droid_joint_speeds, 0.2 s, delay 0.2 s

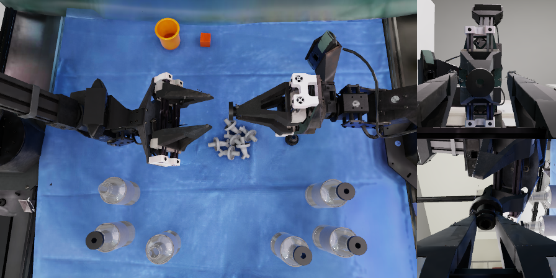R joints -4 -6 53 -5 -43 95, 9 -32 246, 1 100 -2, -2 -2 -100, 13. L joints 2 18 51 1 -101 -2, 6 28 248, 0 -85 52, -100 1 1, 42. Camera -142 5 680, 24 4 -97, 1 -100 -4

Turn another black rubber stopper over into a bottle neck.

[0.03, 0.01, 0.00, 0.09, -0.02, -0.11, 1.00, -0.01, 0.00, 0.01, -0.01, -0.01, 0.00, 0.37]
